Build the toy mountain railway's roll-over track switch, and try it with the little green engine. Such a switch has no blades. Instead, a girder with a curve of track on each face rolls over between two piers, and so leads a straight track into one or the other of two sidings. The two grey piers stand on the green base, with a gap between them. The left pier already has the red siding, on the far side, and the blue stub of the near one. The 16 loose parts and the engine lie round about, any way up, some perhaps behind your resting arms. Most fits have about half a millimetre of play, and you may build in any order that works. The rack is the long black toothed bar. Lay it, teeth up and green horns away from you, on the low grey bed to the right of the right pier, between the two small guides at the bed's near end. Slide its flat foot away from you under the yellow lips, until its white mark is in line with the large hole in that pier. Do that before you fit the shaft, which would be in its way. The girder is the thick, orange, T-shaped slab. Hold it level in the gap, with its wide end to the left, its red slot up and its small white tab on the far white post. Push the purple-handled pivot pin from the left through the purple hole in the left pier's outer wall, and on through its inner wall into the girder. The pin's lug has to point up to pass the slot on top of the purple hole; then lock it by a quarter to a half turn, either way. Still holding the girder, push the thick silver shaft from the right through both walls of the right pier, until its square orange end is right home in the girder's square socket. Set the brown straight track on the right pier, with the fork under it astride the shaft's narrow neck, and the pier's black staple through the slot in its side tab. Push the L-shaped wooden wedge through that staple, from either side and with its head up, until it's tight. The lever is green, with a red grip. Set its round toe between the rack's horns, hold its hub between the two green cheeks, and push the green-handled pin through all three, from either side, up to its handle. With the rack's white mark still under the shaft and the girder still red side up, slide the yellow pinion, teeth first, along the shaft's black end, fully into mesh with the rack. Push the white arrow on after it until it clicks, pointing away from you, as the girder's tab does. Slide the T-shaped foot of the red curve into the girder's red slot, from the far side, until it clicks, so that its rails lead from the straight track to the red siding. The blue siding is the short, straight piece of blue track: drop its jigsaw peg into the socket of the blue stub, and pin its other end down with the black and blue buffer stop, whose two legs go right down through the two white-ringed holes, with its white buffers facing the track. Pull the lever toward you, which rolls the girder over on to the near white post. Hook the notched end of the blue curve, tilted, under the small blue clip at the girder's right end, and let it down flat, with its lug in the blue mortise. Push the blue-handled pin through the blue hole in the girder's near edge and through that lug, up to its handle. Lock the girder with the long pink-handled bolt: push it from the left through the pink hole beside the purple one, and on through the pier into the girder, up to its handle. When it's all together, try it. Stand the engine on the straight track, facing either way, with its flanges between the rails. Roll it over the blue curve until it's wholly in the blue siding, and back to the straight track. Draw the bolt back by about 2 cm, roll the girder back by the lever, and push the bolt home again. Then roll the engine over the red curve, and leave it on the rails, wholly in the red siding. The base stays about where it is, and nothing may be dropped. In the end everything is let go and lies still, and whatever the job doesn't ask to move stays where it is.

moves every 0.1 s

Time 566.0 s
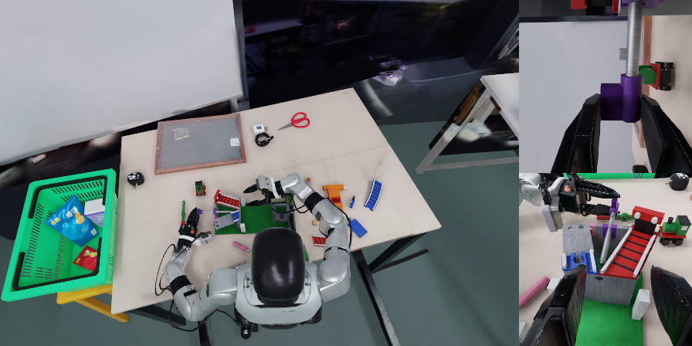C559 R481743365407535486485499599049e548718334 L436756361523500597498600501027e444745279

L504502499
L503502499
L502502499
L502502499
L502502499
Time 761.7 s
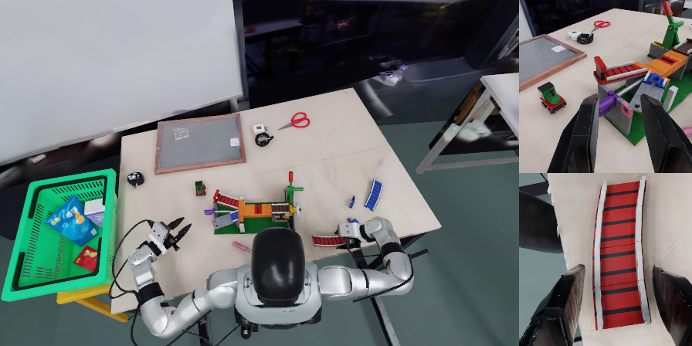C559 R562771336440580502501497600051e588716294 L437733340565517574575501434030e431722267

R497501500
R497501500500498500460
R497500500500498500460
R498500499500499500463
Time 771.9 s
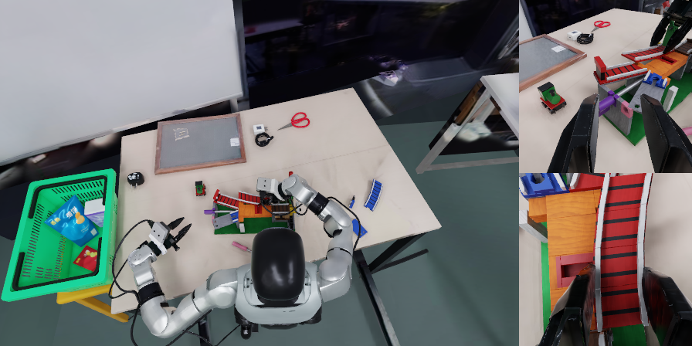C559 R494752369435576507511500599035e553717333 L437733340565517574575501434030e431722267

R501500510502503497490
R502500511503505498490
R501499511504506499490
R501498512504507499490
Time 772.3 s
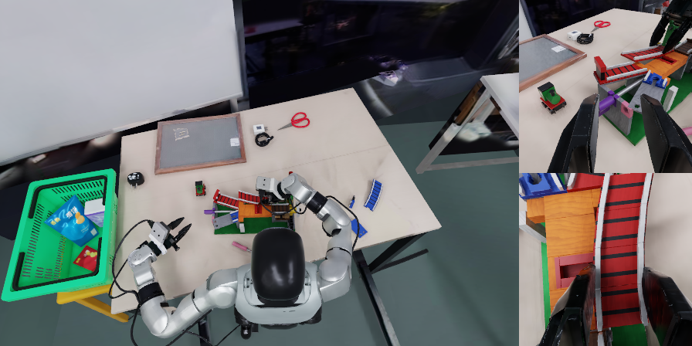C559 R494752369437577507513502599035e552717334 L437733340565517574575501434030e431722267

R501498513504508499490
R501497513504508499490
R501497512504506500490
R501497510505504500490
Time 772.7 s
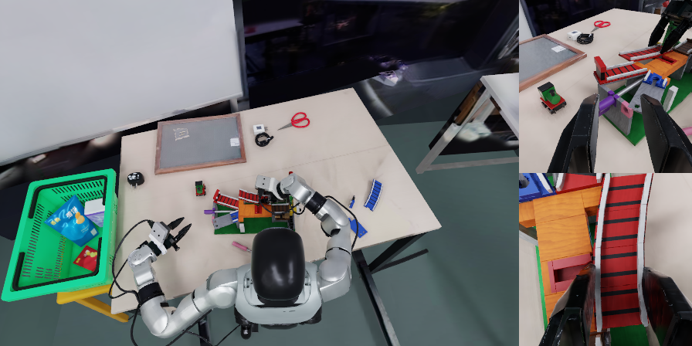C559 R494753370438578510519503598035e552717334 L437733340565517574575501434030e431722267

R501496510505503500490
R501496509505502500490
R501496509504502500490
R501495508504502500490
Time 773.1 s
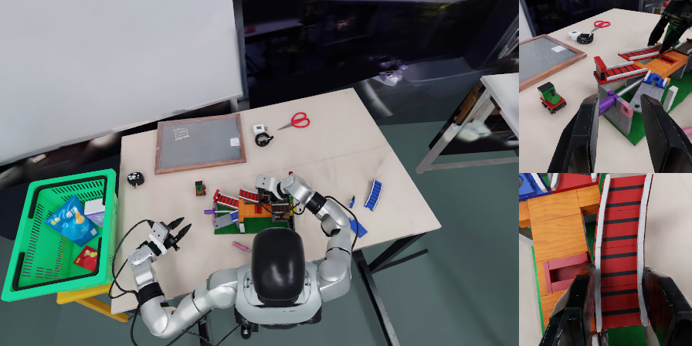C559 R494753371438578512520501598035e552717334 L437733340565517574575501434030e431722267

R500496507503501500490
R499496504
R498496502
R497496499
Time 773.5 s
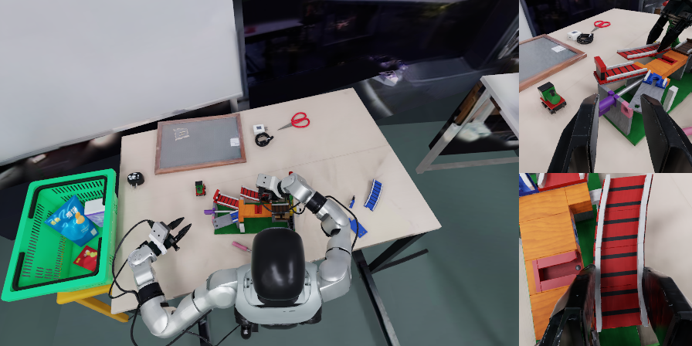C559 R495753373439578515522499597035e552717334 L437733340565517574575501434030e431722267

R497496499
R497497499
R498498499
R498499499
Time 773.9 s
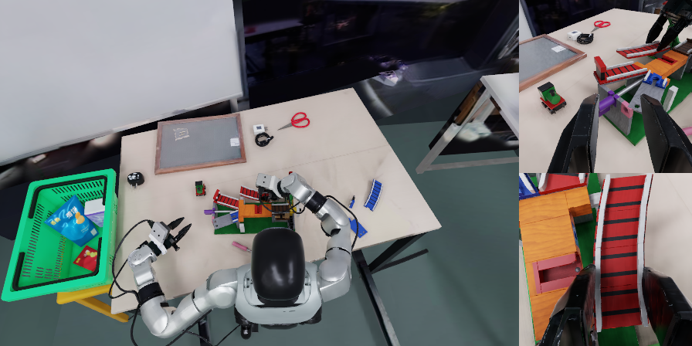C559 R495752373439578515522498598035e552717334 L437733340565517574575501434030e431722267

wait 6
R500499500500499499490
hold
R500500500
R501502500499500499490
